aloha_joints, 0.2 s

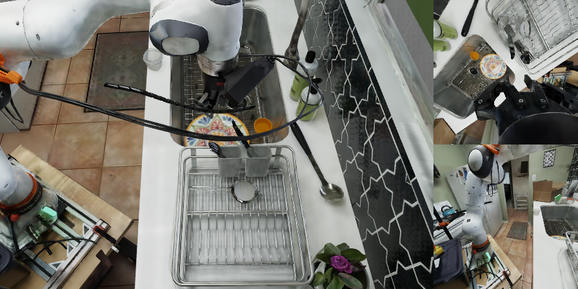R joints -18 20 -38 -74 14 88 -138, 464 437 252, -3 -1 -100, -10 -99 1, 46. Camera 752 -11 965, -27 43 -86, 84 54 0
[-0.310, 0.349, -0.670, -1.291, 0.239, 1.543, -2.414, 0.52]

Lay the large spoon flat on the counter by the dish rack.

[-0.374, 0.427, -0.658, -1.163, 0.285, 1.475, -2.497, 0.52]
